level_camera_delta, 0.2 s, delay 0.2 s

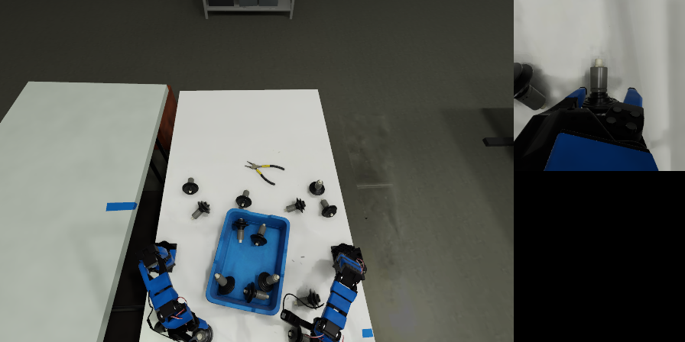R 180 878 -55, -7 99 -12, -23 -14 -96, 45. L -157 848 -42, 25 89 -38, -85 1 -53, 46. Camera 954, 2 86 50, 100 -2 0

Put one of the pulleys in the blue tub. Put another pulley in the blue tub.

R501504501502501499501 L498504500501500501501
